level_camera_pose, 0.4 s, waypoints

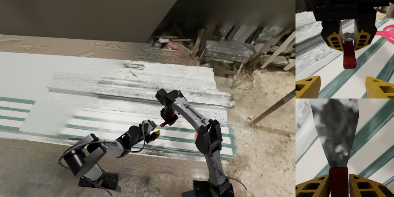R 136 855 414, 5 100 -4, 59 -6 -80, 20. L 55 840 367, 78 27 57, 59 1 -81, 51. Camera 951, 1 83 56, 100 -1 0
R534714353505600496559494420020 L514710342578527557559501419051

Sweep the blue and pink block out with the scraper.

R535710356504600501558499419000 L514710342578527557559500419050
